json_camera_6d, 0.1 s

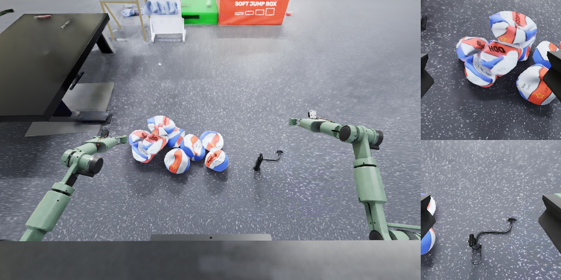R 427 -92 951, -1 -22 98, 100 3 1, 75. L -451 -13 962, -1 -22 98, 100 0 1, 75. Base. Camera 1326, 0 -59 -81
{"right": {"position": [0.427, -0.092, 0.951], "rotation": [0.031, -0.975, -0.219, 0.999, 0.028, 0.015], "gripper": 0.075}, "left": {"position": [-0.451, -0.013, 0.962], "rotation": [0.005, -0.976, -0.218, 1.000, 0.003, 0.007], "gripper": 0.075}, "base": [0.000, 0.000, 0.000]}

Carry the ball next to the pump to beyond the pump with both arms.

{"right": {"position": [0.427, -0.092, 0.951], "rotation": [0.031, -0.976, -0.217, 0.999, 0.028, 0.015], "gripper": 0.075}, "left": {"position": [-0.451, -0.013, 0.962], "rotation": [0.005, -0.976, -0.219, 1.000, 0.004, 0.005], "gripper": 0.075}, "base": [0.007, -0.006, 0.004]}
